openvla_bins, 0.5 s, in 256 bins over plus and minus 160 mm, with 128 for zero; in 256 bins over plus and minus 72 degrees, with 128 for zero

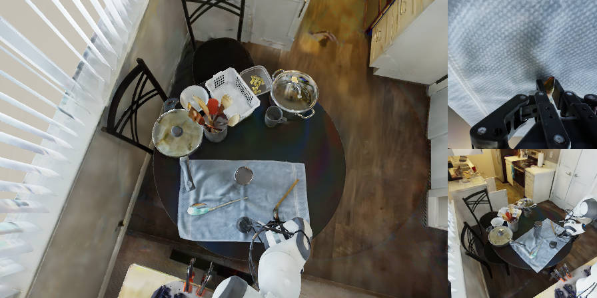R 263 356 1147, 4 -24 97, -100 -6 3, 16. Camera 1228, -1 -26 -96

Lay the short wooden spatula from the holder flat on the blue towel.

128 127 128 129 128 128 125
